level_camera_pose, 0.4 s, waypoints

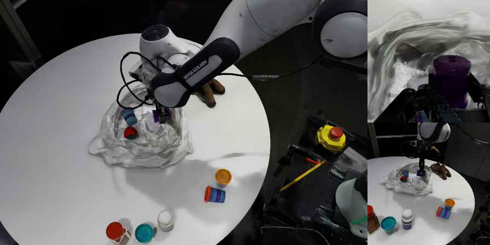R -78 799 555, -2 100 -2, 24 -2 -97, 46. Camera 866, 0 84 55, 100 0 0
R480700389498600498524498403046

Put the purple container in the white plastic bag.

R480707390500600500525500403007
